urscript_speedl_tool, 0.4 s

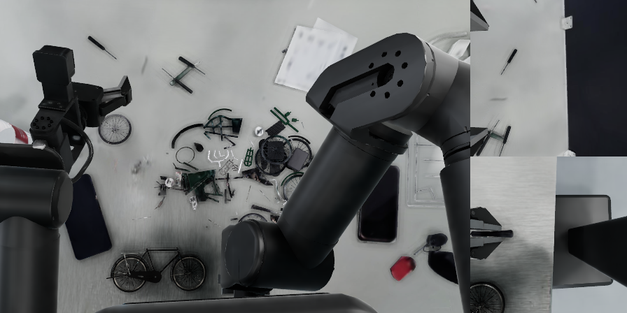R 47 825 -71, 0 98 -18, -100 0 2, 9. L -221 730 309, 12 58 81, 99 -1 -14, 107. Camera 854, 4 98 21, 100 -4 0

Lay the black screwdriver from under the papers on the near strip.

speedl(in_tool([-0.004, 0.001, 0.021, 0.00, -0.01, 0.01]), a=5) # right
rq_move(255) # right
speedl(in_tool([0.000, 0.000, 0.000, 0.00, 0.00, 0.00]), a=5) # left
rq_move(0) # left
